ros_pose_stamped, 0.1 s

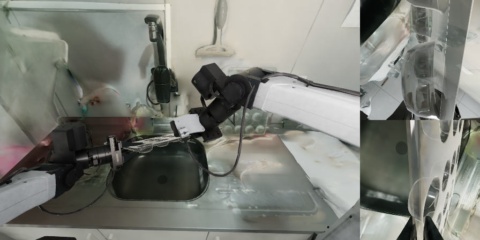R 298 -19 362, 31 39 -86, 79 39 46, 10. L 278 157 324, 51 -83 -22, 61 16 78, 18. Camera -60 17 693, 80 1 -60, 2 -100 1
right_pose: {position: {x: 0.2977, y: -0.0189, z: 0.3625}, orientation: {x: 0.486, y: 0.834, z: 0.257, w: 0.035}}
right_gripper: {position: 0.0099}
left_pose: {position: {x: 0.2778, y: 0.1575, z: 0.3241}, orientation: {x: 0.646, y: 0.442, z: -0.028, w: 0.622}}
left_gripper: {position: 0.0177}

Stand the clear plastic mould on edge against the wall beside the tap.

right_pose: {position: {x: 0.2984, y: -0.0184, z: 0.3618}, orientation: {x: 0.488, y: 0.833, z: 0.257, w: 0.035}}
right_gripper: {position: 0.0000}
left_pose: {position: {x: 0.2809, y: 0.1613, z: 0.3214}, orientation: {x: 0.644, y: 0.449, z: -0.013, w: 0.619}}
left_gripper: {position: 0.0000}
